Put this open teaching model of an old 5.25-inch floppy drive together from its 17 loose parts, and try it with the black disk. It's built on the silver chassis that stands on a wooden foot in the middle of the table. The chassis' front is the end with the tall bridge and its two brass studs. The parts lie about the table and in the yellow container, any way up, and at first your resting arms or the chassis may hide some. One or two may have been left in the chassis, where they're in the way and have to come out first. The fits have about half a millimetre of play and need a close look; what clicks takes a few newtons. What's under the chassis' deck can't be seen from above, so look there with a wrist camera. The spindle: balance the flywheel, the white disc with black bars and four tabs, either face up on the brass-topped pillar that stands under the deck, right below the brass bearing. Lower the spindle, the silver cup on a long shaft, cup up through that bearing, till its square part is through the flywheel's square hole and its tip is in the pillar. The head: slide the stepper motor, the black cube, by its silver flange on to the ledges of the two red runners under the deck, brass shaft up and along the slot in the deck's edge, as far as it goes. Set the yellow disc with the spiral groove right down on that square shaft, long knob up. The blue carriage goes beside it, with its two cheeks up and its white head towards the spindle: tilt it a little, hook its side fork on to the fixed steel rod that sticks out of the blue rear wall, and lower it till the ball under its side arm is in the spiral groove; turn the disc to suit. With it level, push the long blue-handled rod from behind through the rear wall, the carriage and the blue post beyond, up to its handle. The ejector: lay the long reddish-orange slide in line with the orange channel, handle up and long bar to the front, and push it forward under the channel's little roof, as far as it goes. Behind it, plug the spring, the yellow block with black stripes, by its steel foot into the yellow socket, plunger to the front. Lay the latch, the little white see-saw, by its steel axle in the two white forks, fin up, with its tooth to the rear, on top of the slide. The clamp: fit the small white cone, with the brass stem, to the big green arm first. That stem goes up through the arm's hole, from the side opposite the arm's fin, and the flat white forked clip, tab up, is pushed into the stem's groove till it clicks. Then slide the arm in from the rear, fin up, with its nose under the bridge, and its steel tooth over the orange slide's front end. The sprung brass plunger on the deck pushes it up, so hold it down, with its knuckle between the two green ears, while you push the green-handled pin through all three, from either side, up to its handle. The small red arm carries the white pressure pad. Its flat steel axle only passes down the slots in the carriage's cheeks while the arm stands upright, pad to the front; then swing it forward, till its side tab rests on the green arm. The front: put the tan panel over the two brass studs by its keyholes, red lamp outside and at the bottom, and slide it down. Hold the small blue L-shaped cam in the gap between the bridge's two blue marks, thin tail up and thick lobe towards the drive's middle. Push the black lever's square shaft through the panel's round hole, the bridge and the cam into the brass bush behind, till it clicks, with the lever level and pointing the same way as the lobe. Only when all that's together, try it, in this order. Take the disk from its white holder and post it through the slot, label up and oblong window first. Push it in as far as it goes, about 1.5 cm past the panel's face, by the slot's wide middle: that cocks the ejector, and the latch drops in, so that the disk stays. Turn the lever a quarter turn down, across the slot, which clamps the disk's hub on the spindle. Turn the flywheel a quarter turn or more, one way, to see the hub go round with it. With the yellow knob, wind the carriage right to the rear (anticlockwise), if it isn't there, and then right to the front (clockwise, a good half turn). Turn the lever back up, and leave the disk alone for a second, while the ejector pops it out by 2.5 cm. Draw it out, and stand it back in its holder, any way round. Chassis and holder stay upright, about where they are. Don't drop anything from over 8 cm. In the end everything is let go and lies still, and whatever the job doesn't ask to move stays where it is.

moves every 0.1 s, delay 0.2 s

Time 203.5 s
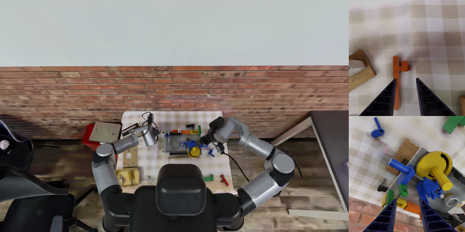C563 R541763342477597508419486443038e606688287 L456806376497587550600503500033e412718304

R500499514499511508500 L498501499
R501499512499510506500 L498501499
R501500512499510506500 L498501499
R500499514499511508500
R502500514499510507500
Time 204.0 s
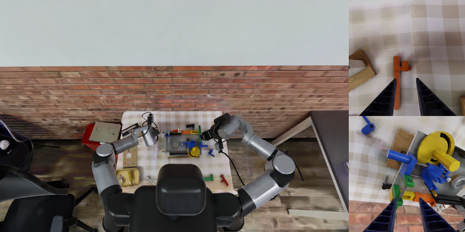C563 R540763348468594511413475458038e607689286 L456806375497587550600503501033e412718304

R502501514499509506500
R501502513499510506500
R500502512500509506500
R500501509500506504500
R501501509499506504500
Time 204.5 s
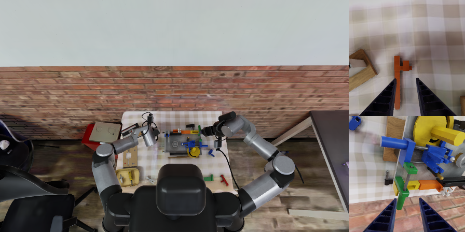C563 R541764354460590516410464474038e608691286 L456806375497587550600503501033e412718304

R500501510500507504500
R500502509500506504500
R500502507500505504500
R500502507500505503500
R499502506500504503500
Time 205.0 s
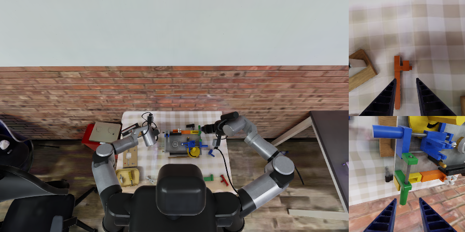C563 R542764359456588520410459484038e608692285 L456806375497587550600503501033e412718304

R499501505500503502500
R500501504499503502500
R499501505500503502500
R499502506500503502500
R499503505500503502500
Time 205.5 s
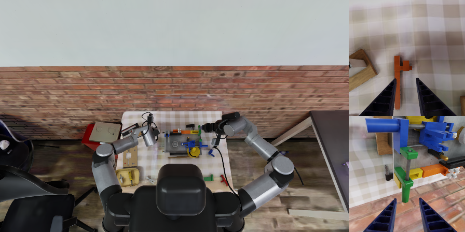C563 R542765361454586522411455490038e608693285 L456806375497587550600503501033e412718304

R500502505500503503500
R500502505500503503500
R500502506500504502500
R499502505500503502500
R500502505500503502500
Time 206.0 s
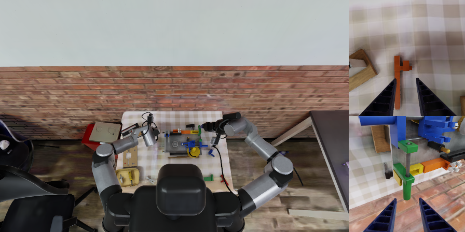C563 R542765363452584525412452495038e608694285 L456806375497587550600503501033e412718304

R500502505500503502500
R499502503
R499502501
hold
hold
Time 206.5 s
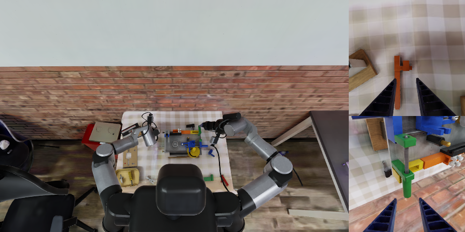C563 R542766365451583526413450498038e608695286 L456806375497587550600503501033e412718304

R498504501
R497505502
R497506502499501501500
R498505502
R498505502
R498503501
R498503501
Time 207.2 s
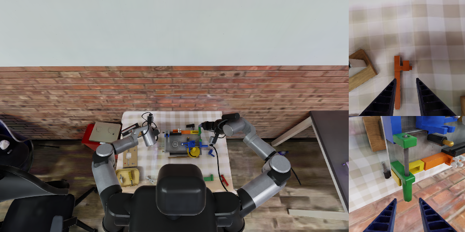C563 R541769366451583526414449499038e607697287 L456806375497587550600503501033e412718304

R498504501
R498505501
R498504501
R497504502
R497504502
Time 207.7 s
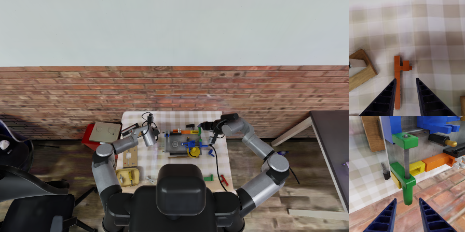C563 R540770366451583526414449499038e607698288 L456806375497587550600503501033e412718304

R498502501
R499502501
R498504501
R497505501
R498503501
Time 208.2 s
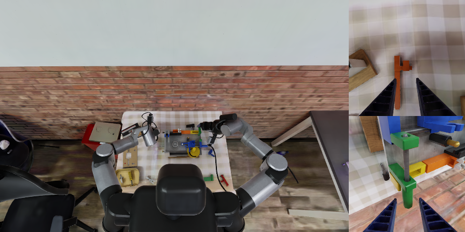C563 R539772367451583526414449499038e606699288 L456806375497587550600503501033e412718304

R500501501500500500468
R500500500500500500468
R500500500500500500481
R500500500500500500491
R500500500500500500491
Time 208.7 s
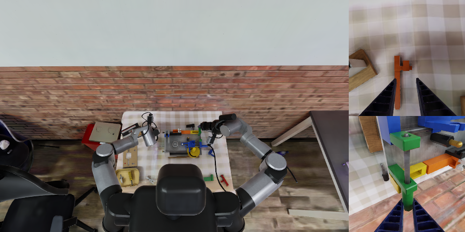C563 R538773367451583526414449499016e605699289 L456806375497587550600503501033e412718304

R500500500500500500491
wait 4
R500500502500500500504
R500500503
R500500505
R500500505
R500500506
R500499507
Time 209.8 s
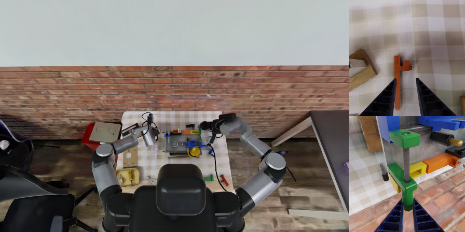C563 R538773368451583525414449499016e605700290 L456806375497587550600503501033e412718304

R500499506
R500499506
R500499504
R500499502
hold
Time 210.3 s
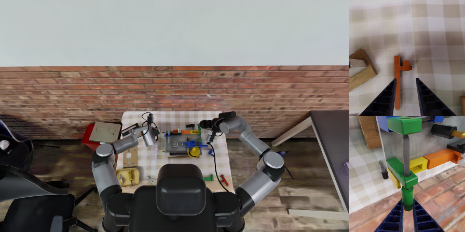C563 R538773370451583526414449499016e603700291 L456806375497587550600503501033e412718304

hold
R500499507500500500508
R500499512
R501499509
R501498509
R501499510
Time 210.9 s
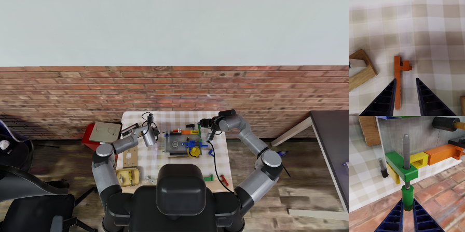C563 R538773373451583526414449499016e602701293 L456806375497587550600503501033e412718304

R500498511
R500499509
R500499509
R500498509
R500498508
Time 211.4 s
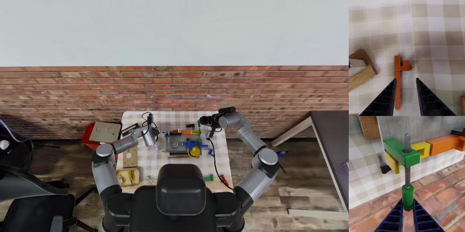C563 R538773378451583526414450499016e599703296 L456806375497587550600503501033e412718304

R500498507
R500499506
R499498506
R499498506
R499498506
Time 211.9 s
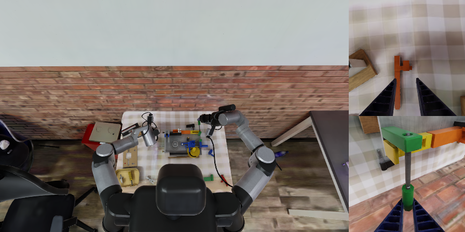C563 R538773381451583526414450500016e596704298 L456806375497587550600503501033e412718304

R500499505
R499499505
R499498505
R499498505
R499498505
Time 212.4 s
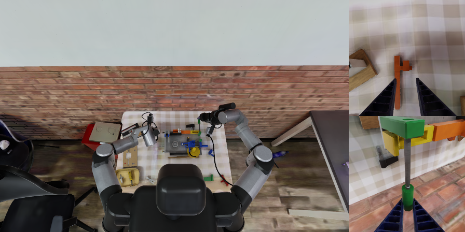C563 R538773383451583526414450499016e594704299 L456806375497587550600503501033e412718304

R499499505
R499498506
R499498504
R499498502
hold
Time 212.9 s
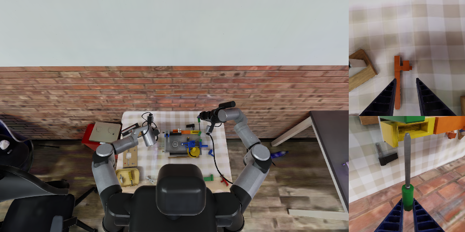C563 R538773386451583526414450499016e593705301 L456806375497587550600503501033e412718304

hold
R498499500
R498499500
hold
R501495501501499499490
R503491502501498498490
R508498502502496496490
R512506502503495494490
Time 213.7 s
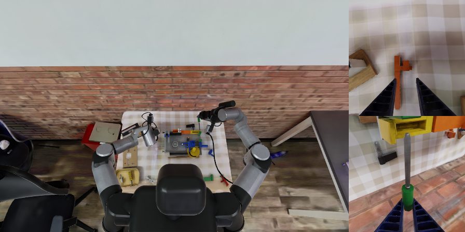C563 R538771386452584525413451498016e592704301 L456806375497587550600503501033e412718304

R512511501502495494490
R511512500502495495490
R512511498502496495490
R513511495502497495490
R513511494502496495490
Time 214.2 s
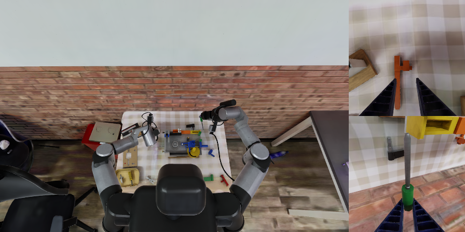C563 R543775387457587526410459487016e592704301 L456806375497587550600503501033e412718304

R512511494502496495490
R512511494502496495490
R509509495501497496490
R509509494501497496490
R510510493502497496490
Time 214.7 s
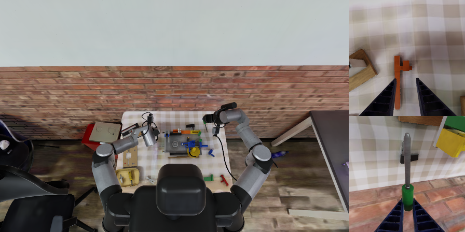C563 R549779384463589526408467479016e594705299 L456806375497587550600503501033e412718304

R511511491501497496490
R510512491501496496490
R510511492502496496490
R511511491501497496490
R509510492501497497490
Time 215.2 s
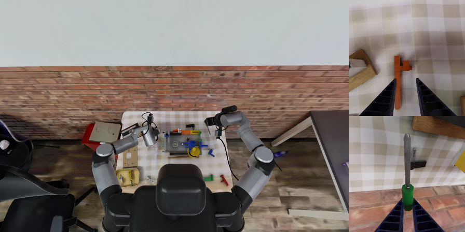C563 R553784381467590527407475472016e597705297 L456806375497587550600503501033e412718304

R509511493501497497490
R509512492501498496490
R509512492501498496490
R508512492501497497490
R509513492502497497490
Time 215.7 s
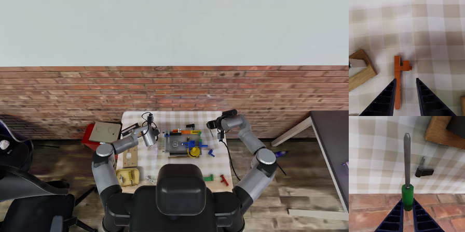C563 R557789378471591528408481467016e600706295 L456806375497587550600503501033e412718304

R510513491501497496490
R509513491501497496490
R507510494501498497490
R507511493500498498490
R507512494501497498490
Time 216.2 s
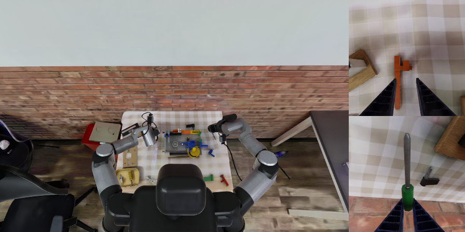C563 R561794375475592529409487462015e601707292 L456806375497587550600503501033e412718304

R508514493501497497490
R508514493501498496490
R507514493501498497490
R507514493501497497490
R508514493501497497490
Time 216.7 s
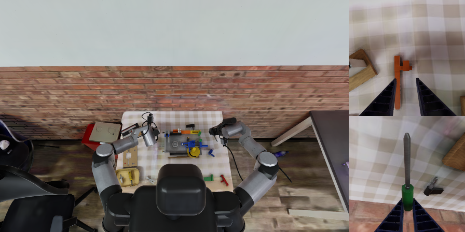C563 R564800373478593531410492457015e602708291 L456806375497587550600503501033e412718304

R506511494
R506512494500499498490
R506514496501498497490
R505515495501498497490e500511496
R505514495500498498490e500510496
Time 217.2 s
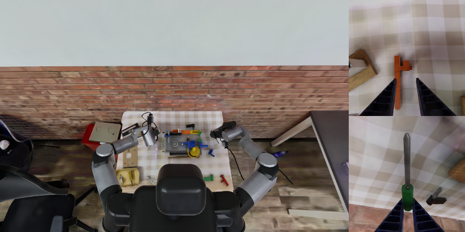C563 R566806371480593532412497453015e603710290 L456806375497587550600503501033e412718304

R504512496500499499490
R505510498501499498490
R505510496
R504509496500499499490
R504509497
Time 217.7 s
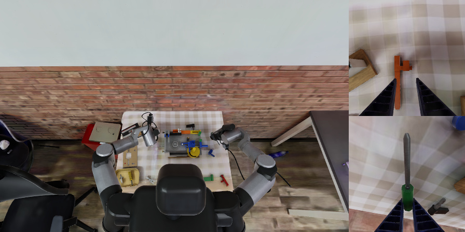C563 R568811370482593533413501450015e602714289 L456806375497587550600503501033e412718304

R503509498500499499490
R503508498
R503507498500500499490
R503507497
R502507497500499499490
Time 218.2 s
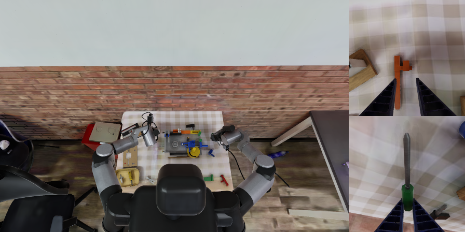C563 R569814369483593533414502449015e602715289 L456806375497587550600503501033e412718304

R503507498
R502506498
R502506498
R502507498
R502507498
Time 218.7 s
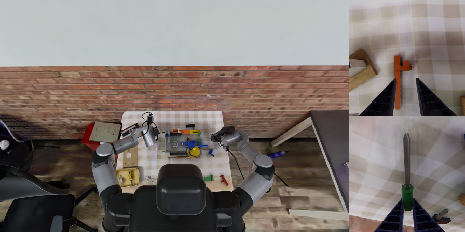C563 R570816369483593533415503448015e601717289 L456806375497587550600503501033e412718304

R501507498
R501507498
R502506498
R502504498
R501503499
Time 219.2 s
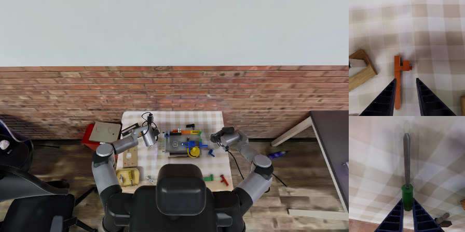C563 R570819369483593533415503448015e601718289 L456806375497587550600503501033e412718304

R501502499
R501502499
R502502499
R502502498
R501501498
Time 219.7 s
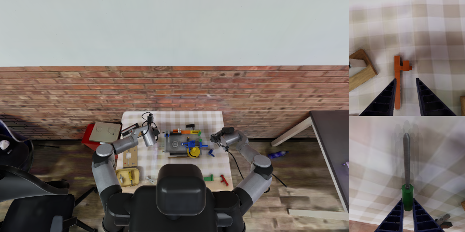C563 R570819369484593533415503448015e600718289 L456806375497587550600503501033e412718304

hold
hold
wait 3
R500502500501500499490
R500504500
R499504499
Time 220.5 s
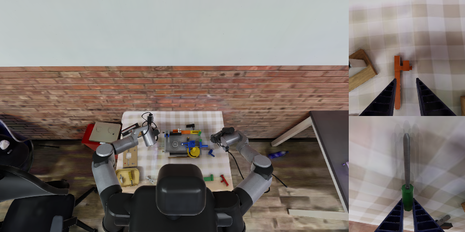C563 R570819369484593534414504449015e600719289 L456806375497587550600503501033e412718304

R499504500500500499490
R500504501
R499502501
hold
hold
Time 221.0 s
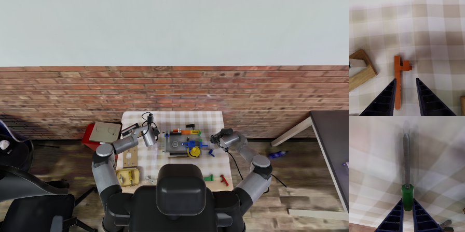C563 R570821368485593533414505448015e600719289 L456806375497587550600503501033e412718304

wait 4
R499500501500500499514
R499500501500500499512
R499500499500500500508
hold
hold
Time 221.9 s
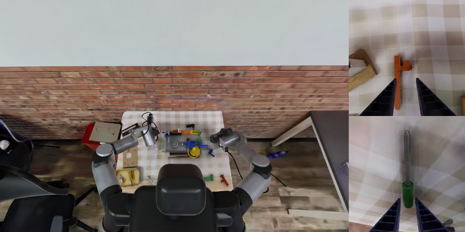C563 R570821369486593534414506448026e600719289 L456806375497587550600503501033e412718304

hold
hold
hold
hold
hold
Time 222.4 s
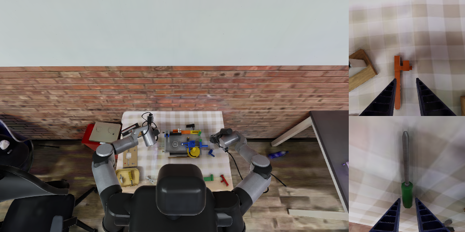C563 R570821369486593534414506449026e600719289 L456806375497587550600503501033e413719304

L500506503500501499500
L500512507
L499515507501500499500
L501513506
L500510503
L501507503
L500507503
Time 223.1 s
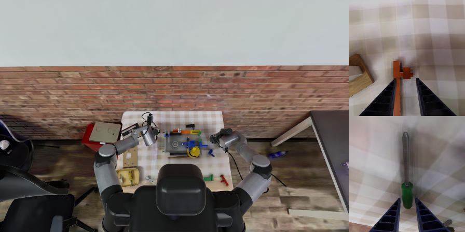C563 R570821369486593534414506449026e600719289 L456812379498586551600502500033e414722304

L501507503
L501506502
L501505501
L501505501
L501506502
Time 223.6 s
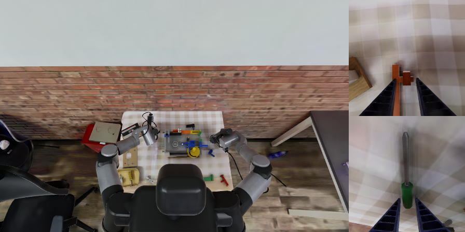C563 R570821369486593534414506449026e600719289 L455814380498586551600502500033e416723304

L501505501
L501503500500501500467
L502502500500501500467
L501501499500500500483
L500501499500500500490
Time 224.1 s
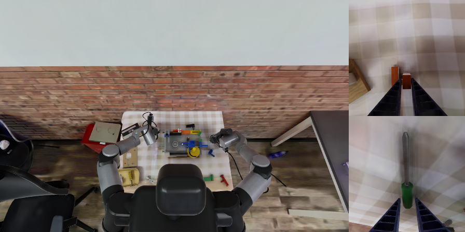C563 R570821369486593534414506449026e600719289 L455816381499586551600502499011e417724304

L501501499499500500490
L501501499499500500490
hold
hold
hold
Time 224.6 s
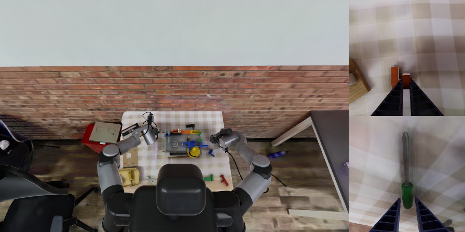C563 R570821369486593534414506449026e600719289 L455816381498586551600502499012e417723304

hold
L500491499
L500481499
L502476510500505500490
L504477518498510501490
L507471521497513502490
L514465520498516502490
L523459514498517501490
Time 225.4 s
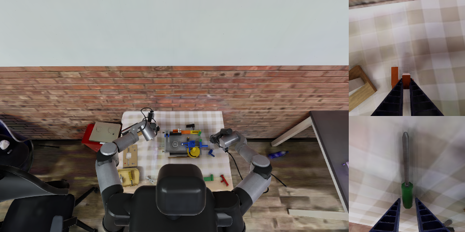C563 R570821369486593534414506449026e600719289 L456806384503589546599504485012e418717306

L526457508497517501490
L533455504498518500490
L536455500498518500490
L539456494498517499490
L540457492498517499490e515488505
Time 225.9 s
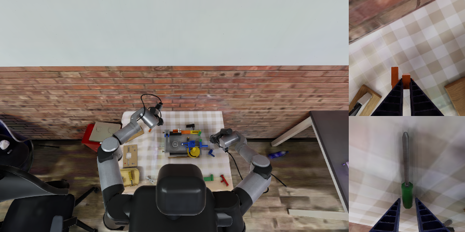C563 R570821369486593534414506449026e600719289 L471786387515592537588504452012e424708311

L541460489499518499490e517490504
L544461487499517497490
L543465484499518498490
L544467483500518497490
L538475484500516497490
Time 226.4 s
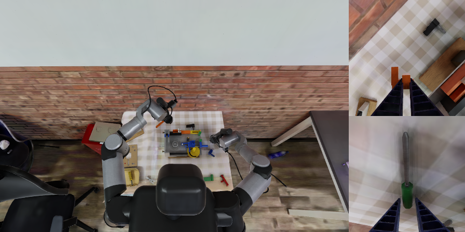C563 R570821369486593534414506449026e600719289 L492767380528592526567500426012e432701313

L532481486500514498490
L528485487500512498490
L529486486500512497490
L531489484500513497490
L527491486501511497490
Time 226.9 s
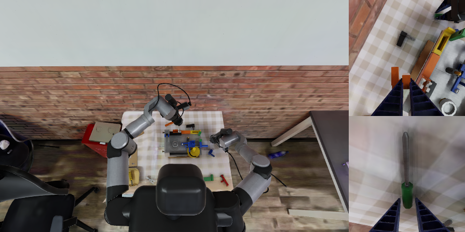C563 R570821369486593534414506449026e600719289 L509758372538591517546498411012e440698314

L526495485501512497490
L529498482501515496490
L525499485500511497490e514508499
L522504487501511497490e513510498
L524509484501513496490
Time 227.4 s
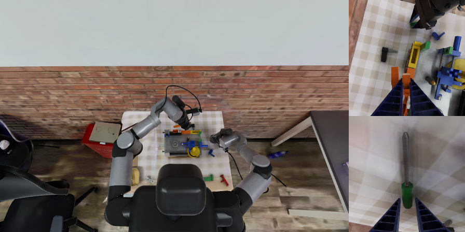C563 R570821369486593534414506449026e600719289 L523757364545589508524497403012e447699314

L519508487500510497490
L515507490500507497490
L513508492500507497490
L511509491500507497490
L507508496500503498490
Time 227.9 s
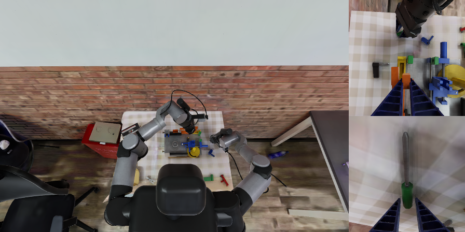C563 R570821369486593534414506449026e600719289 L532762357550587500504498400012e452704313

L503508498
L502507499
L501504500
L501503500
L500504501
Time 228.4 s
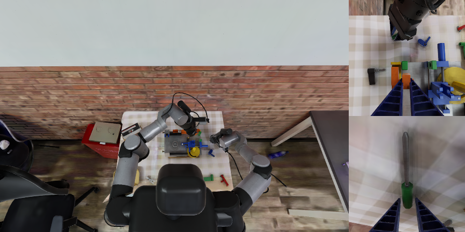C563 R570821369486593534414506449026e600719289 L534766356551586499502498400012e453706312

L500506500
L501506500
L501505500
L501502500
L500501501
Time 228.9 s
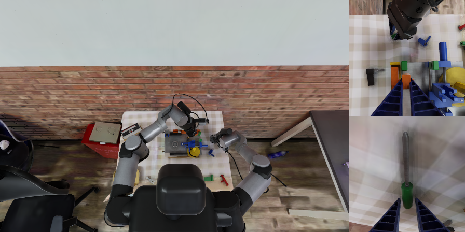C563 R570821369486593534414506449026e600719289 L534769356551586499502498400012e453707312

hold
hold
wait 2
R501495498
R502489496
R502487495
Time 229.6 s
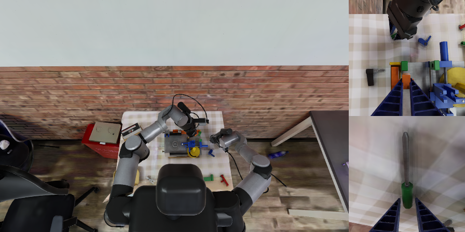C563 R570821368486593534414506449026e601718289 L534769356551586499502498400012e453708312

R499491498
R498489499501499501500
R499486498502499501500
R501485498503499501500
R499490497
